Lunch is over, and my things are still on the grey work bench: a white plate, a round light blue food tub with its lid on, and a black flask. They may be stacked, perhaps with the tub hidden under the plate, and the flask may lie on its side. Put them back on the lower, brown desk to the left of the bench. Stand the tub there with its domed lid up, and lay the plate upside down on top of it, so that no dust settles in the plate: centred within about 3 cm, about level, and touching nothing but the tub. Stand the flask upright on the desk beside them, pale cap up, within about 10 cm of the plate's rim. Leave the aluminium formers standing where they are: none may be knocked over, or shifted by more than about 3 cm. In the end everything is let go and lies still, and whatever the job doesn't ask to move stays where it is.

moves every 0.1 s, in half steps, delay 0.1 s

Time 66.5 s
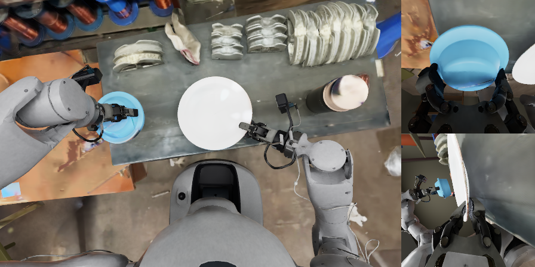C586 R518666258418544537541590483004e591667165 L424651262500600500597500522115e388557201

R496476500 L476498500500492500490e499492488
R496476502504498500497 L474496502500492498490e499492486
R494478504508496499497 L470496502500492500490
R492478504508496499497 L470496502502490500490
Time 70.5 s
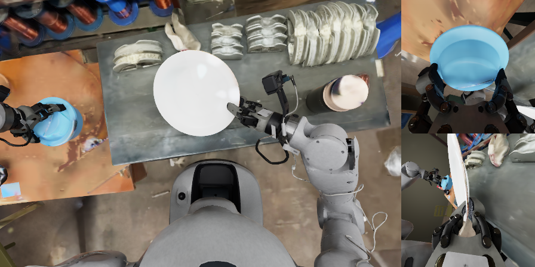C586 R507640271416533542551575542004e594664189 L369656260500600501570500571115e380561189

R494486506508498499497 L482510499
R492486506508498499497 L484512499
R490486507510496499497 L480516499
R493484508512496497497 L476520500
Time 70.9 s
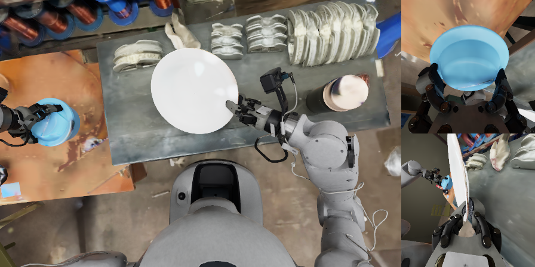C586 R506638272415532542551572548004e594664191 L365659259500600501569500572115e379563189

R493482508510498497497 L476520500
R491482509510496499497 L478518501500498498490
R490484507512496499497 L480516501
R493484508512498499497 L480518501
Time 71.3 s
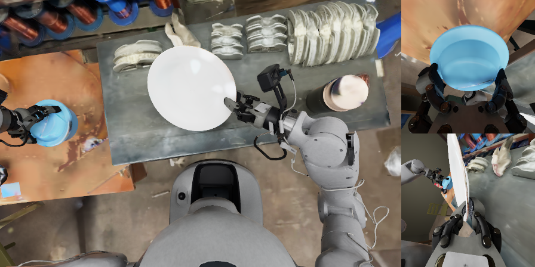C586 R505636274415531543551567554004e594663194 L360663259500600500569500573115e378566191

R492484506510496499497 L482516501
R492484506508496499497 L480516501
R490484507510496499497 L480518501
R490482507512496499497 L478520501
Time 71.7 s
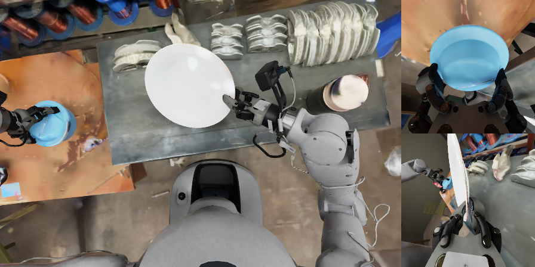C586 R504634275414529543551562560004e594662197 L355667259500600500569500573115e377569193

R490482507510496499497 L478518501
R490482507510496499497 L478518501
R490482507510496499497 L480518501
R490482507510498499497 L478520501
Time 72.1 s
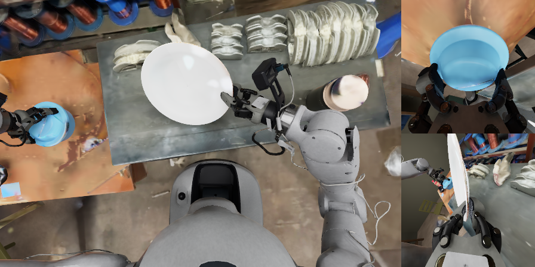C586 R502632277414528542550558564004e593661199 L351670259500600500569500573115e377571194

R490482507510498499497 L480518501
R488482507510496499497 L482518499
R491482509512496499497 L482518501
R491480509512496499497 L480520501
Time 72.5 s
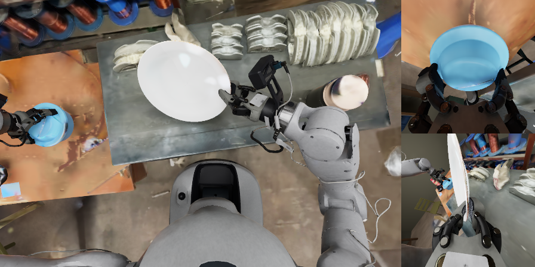C586 R501630278413527542550553569004e593660201 L347674258500600500569500573115e376574196

R490482507510496501497 L480520501
R488480507510496501497 L480520501
R488482507510496499497 L480520501
R490480507512496499497 L480522501
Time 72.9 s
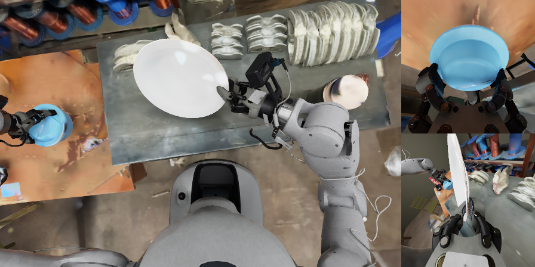C586 R500627280413525542549547573004e592659204 L343679258500600500569500573115e376577199

R492484506510498499497 L484518501
R492484506508498499497 L488518501
R490482505510496499497 L492518502
R490482505510496501497 L492518502
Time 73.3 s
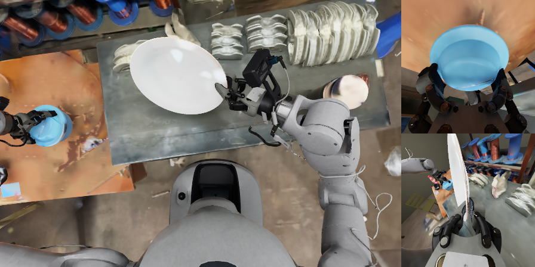C586 R499625281412524542548541577004e592658206 L340683258500600500568500573115e376580201

R490484505508496501497 L492516502
R492486504506498500497 L494516502
R492486504506498500497 L494514504
R492486502506496500497 L496512504
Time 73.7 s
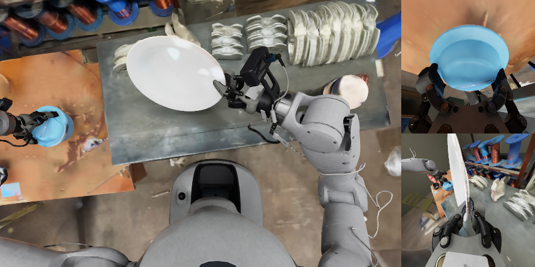C586 R498623282412523542547537580004e592658208 L339687258501600500568500573115e376582203

R492488502506496502497 L496510504
R494488502506498502497 L496510502
R494490502 L496508504
R494488500506498502497 L496506504
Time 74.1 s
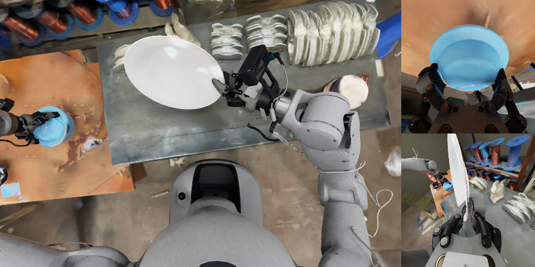C586 R497622283412522541546534582004e591657209 L338689258500600500568500573115e377584204

R494488500506498502497 L496506504
R494490502504498500497 L496508504
R494488502504498500497 L498508504
R494490500 L498504504
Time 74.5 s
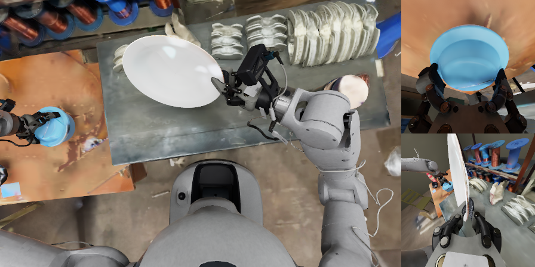C586 R497621284411522541546532583004e591657210 L337691258500600500568500573115e377586205

R494490500504498502497 L498504504
R492490501506498502497 L500506504
R492488502506498502497 L500508504
R492488501506498500497 L500508504
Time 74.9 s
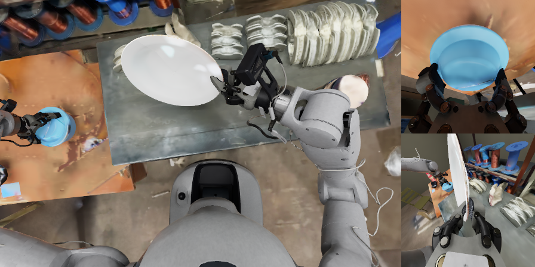C586 R496621284411521541546530584004e591656211 L337692257500600500568500573115e377587206

R494486502506498500497 L498506504
R494488500 L500502504
R496492498 L500500504
R496494498 L500498506
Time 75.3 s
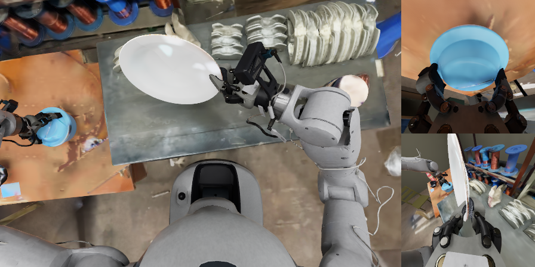C586 R496620285411521541545527585004e590656212 L336694257500600500568500573115e377588207

R496494498 L500498506
R496494498 L502498504
R496494496 L502498504
R498496498
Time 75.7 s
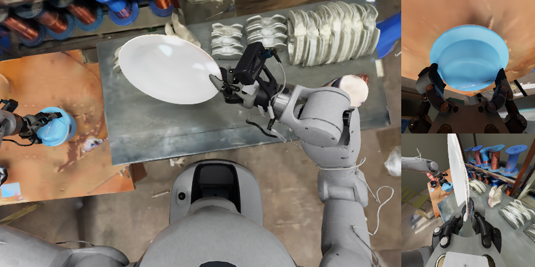C586 R496619285411521541545527585004e590656212 L336694258500600500569500573115e377588207

R498496498
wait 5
L500504500
L500508500
L500510500
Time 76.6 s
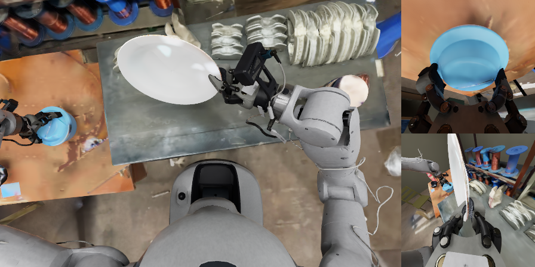C586 R495619284411520540545527585004e590656212 L336694258501600500568499573115e377588207

L500510500
L500510500
L500510502
L498510502
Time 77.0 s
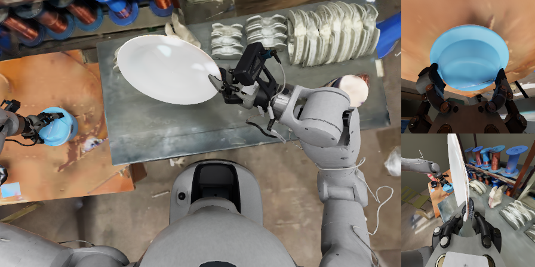C586 R495619284411520540545527585004e590656212 L337696258501600500568499573115e378589207

L498508500
L500500500
L500500500
hold
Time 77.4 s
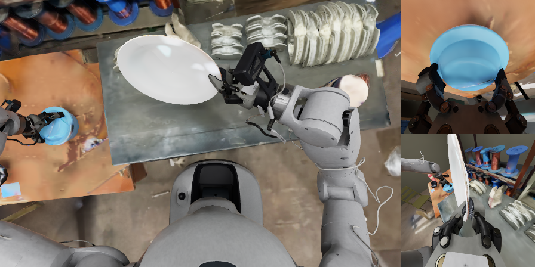C586 R495619284411520540545527585004e590656212 L336697258501600501569499573115e378590208

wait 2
R490500501512498495497 L500500498500500500514
R482500499522498493497 L500500500500500500506
R476500498525498490497 L500492500500500500505
R476500498527496488497 L500484500
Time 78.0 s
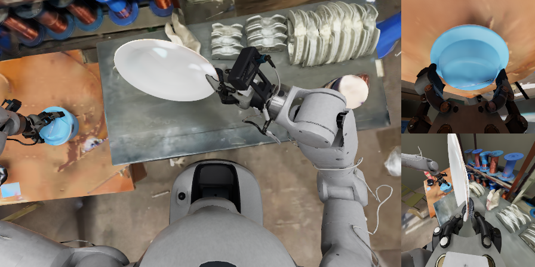C586 R492619285411519542545513588004e590655212 L336696259501600501569499573120e378589208

R480500497519496491497 L500476498
R486500499514498493497 L500472498
R488500499514498495497 L502470500
R490500499514498495497 L502472500502500498500
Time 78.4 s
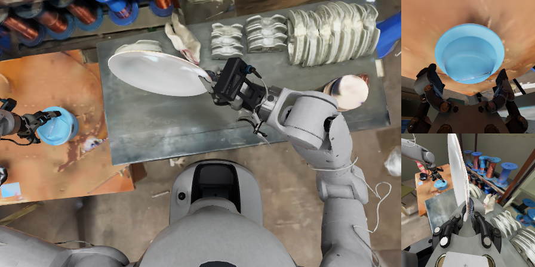C586 R489618285412518543544501590004e589655213 L336692259500600501569499573120e377587206

R492502499508500496497 L502480498
R492502499508500496497 L504480498502498496500
R490500501510500495497 L510476499504498494500
R490500501512498495497 L510472501504500494500
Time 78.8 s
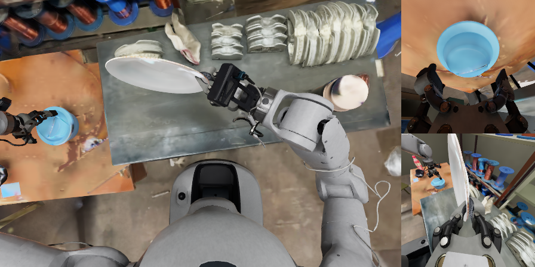C586 R488619284412518544543493590004e589655214 L337687259503600502568497573120e377584204

R490500499512498495497 L510472501504500494500
R492502501510500495497 L508474501504500494500
R490502501512498495497 L516478501507498488500
R488500499516498495497 L522480503509498483500
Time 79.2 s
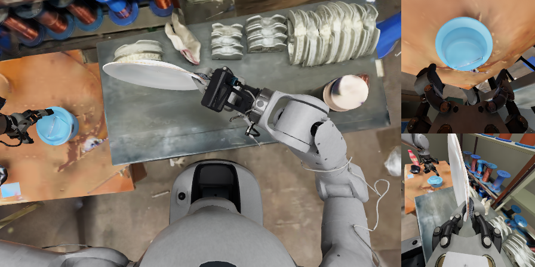C586 R486618284412517545542484589004e589654214 L339681259508600505568491573120e375582200

R486502501516500493497 L524482502511498483500
R488502499512498493497 L520484505509498487500
R488498497512498495497 L522486503509498485500
R488500501514500495497 L526486504511498481500
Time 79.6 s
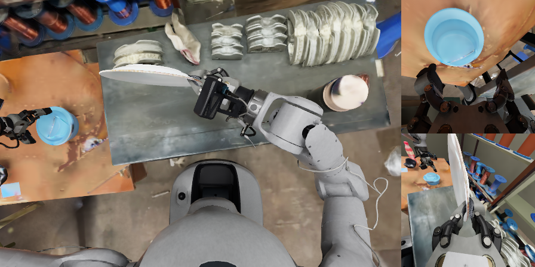C586 R483618284412516545540473587004e588654215 L343678260518598512565479573120e374582195

R486502499516498493497 L526486504511498481500
R488500499514498493497 L522486505511498483500
R490500501512498495497 L525484508511500483500
R488502503514498495497 L526486506511500481500
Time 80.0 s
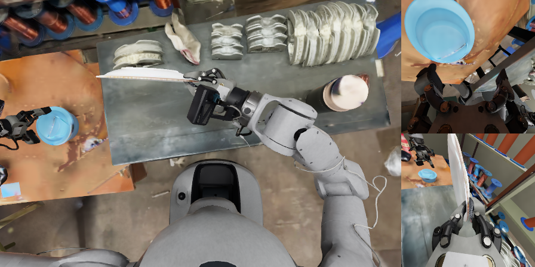C586 R481618284412515546538462584004e588653216 L348675260530594519561466572120e372584191

R488504503516500493497 L527484508513498481500e490518473
R490502501512500493497 L520486505511496485500e490518473
R488500499512498495497 L524484506511498485500
R486500501516498495497 L526484506511500481500
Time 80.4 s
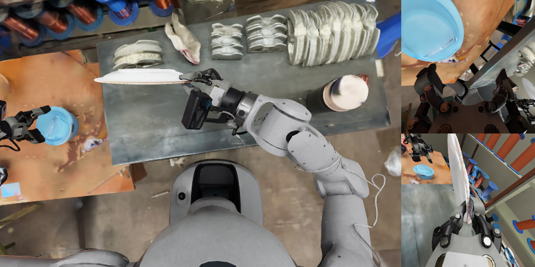C586 R478618284412513547535451580004e587653217 L354672262541587527555453569120e370588186

R488504501514500493497 L528486504511498481500
R490504503512500493497 L520488503509498485500
R488500501514498495497 L524486504511498483500
R488500501514500493497 L524484506511498483500
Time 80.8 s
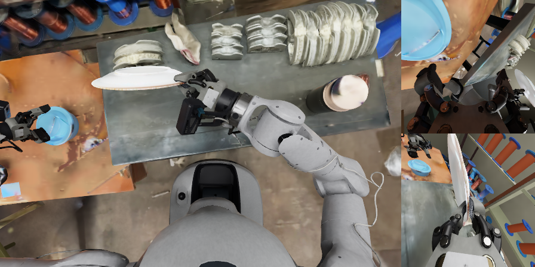C586 R475618284412512547532442575004e587652218 L359669263551579534548441566120e369591183

R488502501514500493497 L528484506513498481500
R490502501514498495497 L524484506511500483500
R490502503512498495497 L524484504511500483500
R490504505514500493497 L522484505509498483500
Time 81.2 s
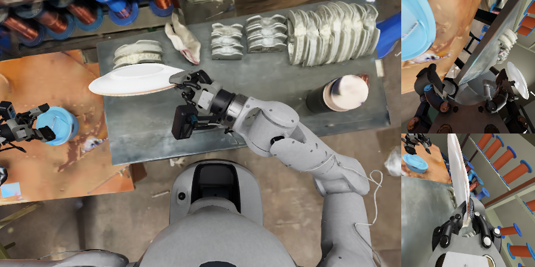C586 R473617284412510547529434569004e587652219 L363666263559571539540432562120e369594180

R488502503516500493497 L526484504511498481500
R488502501512500493497 L524486504511500483500
R488502501512500493497 L524486504511498483460
R488502503514500493497 L524488500509498483460e499524482
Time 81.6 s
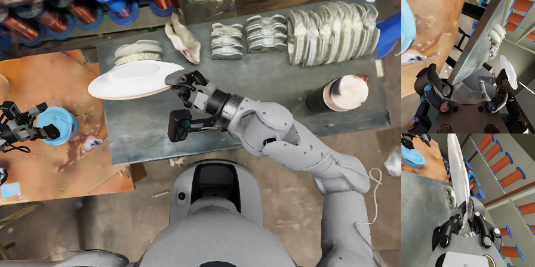C586 R471617284413510548526426563004e586651220 L368663265566560545530423557113e369596178

R488502503516500493497 L528482506513498481460
R490502503514500495497 L524484506511500485472
R490502501512498495497 L524488502509500483484
R490502503514500495497 L526486502509500481494
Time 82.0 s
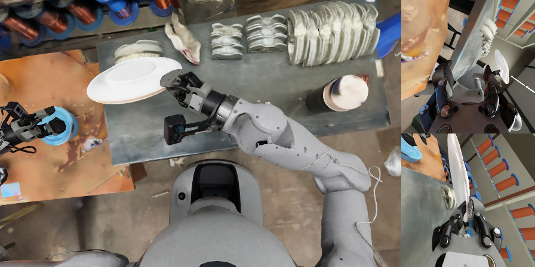C586 R468617283412508548522419554004e586649222 L373659266573546551518415550061e368600175

R488500505516500493497 L528488502509500483500e501522486
R488502503512500493497e503486512 L524488502509500485500e501528482
R490500503512500495497 L524484504511498483500
R490500505516500495497 L526482504511498483500
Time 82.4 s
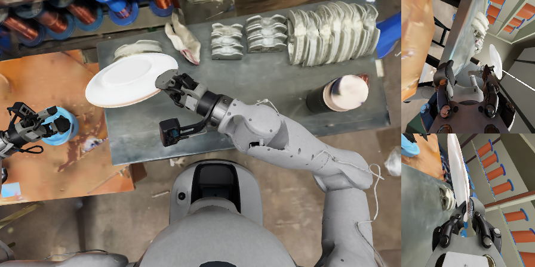C586 R465617283412507547518414547004e585648223 L378657266577536553510411545060e369603173

R493504508516500493497 L528484504513498481500
R494504506512500493497 L522488503511498483500
R492502504512502493497 L524486502509500483500
R490502505516502493497 L526484504511500481500
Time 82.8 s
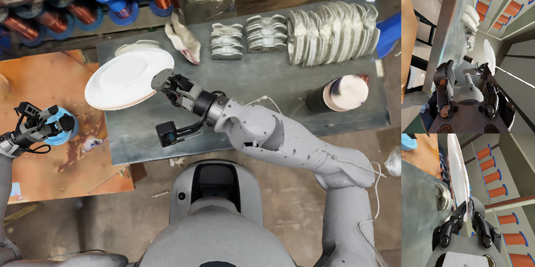C586 R463617283412506547514408537004e585646225 L383654267580520557497407538060e369608171

R488500503516500495497 L528484504511498481500
R490500505512500495497 L524486502509498483500e504518494
R490500505512500495497 L522484503511500485500
R490498505516500495497 L526486502511500483500
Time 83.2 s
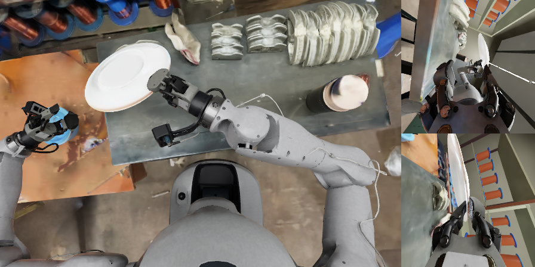C586 R460617283412505547510404527004e585644227 L387651268581506559485406531060e370613169

R488498503516500495497 L528484504511498481500
R490500505514500495497 L524486504511498483500
R490500505514500495497 L522484505511500483500
R490500505514500493497 L526482504511500481500
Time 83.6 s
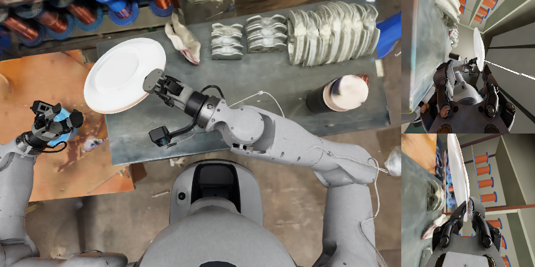C586 R458617283412503547506402517004e584643228 L392648269580492560473407523060e372618168

R488498503516500493497 L528482504511498481500
R490498505514500495497 L524486502511498485500
R494500504508500498497 L522486503511500485500
R496498504506502498497 L520486505509500485500
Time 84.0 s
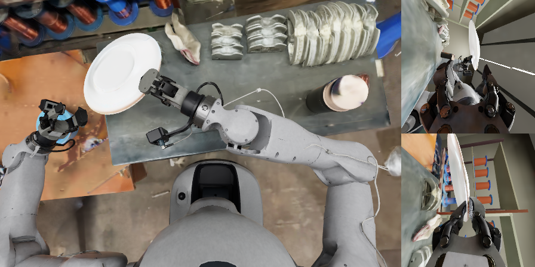C586 R456617283411503546502400509004e583641230 L396645269578480560464408517060e374623167

R498498504 L520486503509500485500
R498498506504502500497 L520488503507498488500
R500500506506502500497 L518490503507498488500
R500500506 L512492501505500492500
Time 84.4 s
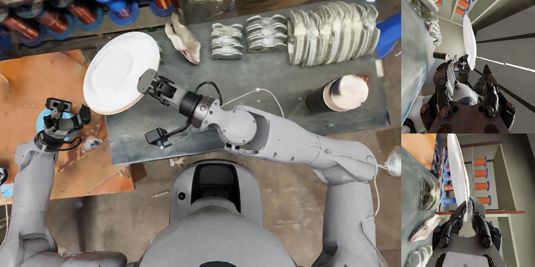C586 R455617283411502546501400506004e583641230 L400642270575470559455411512060e376628166

R502500504 L512492501505500492500
R502498506 L512490501505500492500
R502498506 L514492501505500492500
R502498506 L512492501506500494500
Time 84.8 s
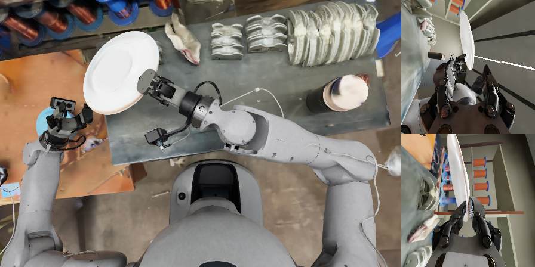C586 R455617283411502546501400505004e583641230 L402641270573464558450414509060e377631166

R502500504 L512494501506500494500
L510492501503500492500e514522497
L512492501503500492500e514522497
L508490501506500494500
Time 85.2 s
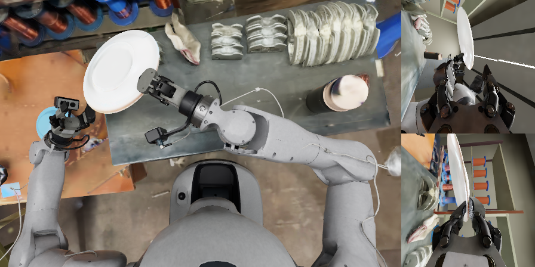C586 R455617283411501546501400505004e583641230 L404640271570458557445416506060e379635166

L508490501506500494500
L510492501506498494500
L508496501
L508496501502500496500
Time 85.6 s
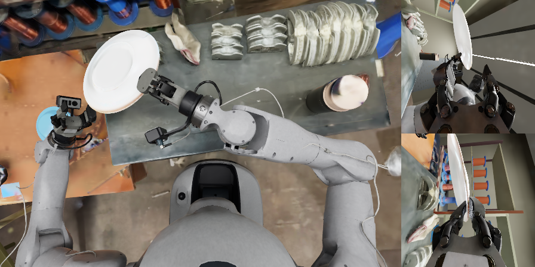C586 R455617283411501546501400504004e583641230 L405639271569454556443418503060e380637166

L508494501504500494500
L510494501504500494500
L508494501504500494500
L506496500
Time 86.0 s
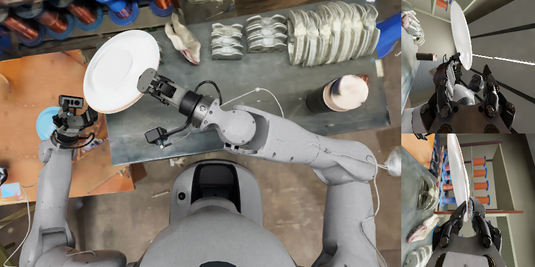C586 R455617283411501546501400505004e583641230 L406638271567451556440420502060e381638166

L504498500
hold
hold
L523482517498502502500
L544466533
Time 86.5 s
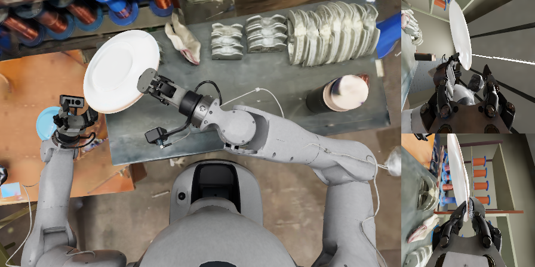C586 R455617283411501546501400505004e583641230 L408637273566451556439421502060e382638167

L555454539498504504500
L555456539496506504500
L538468526498504504500
L521482513
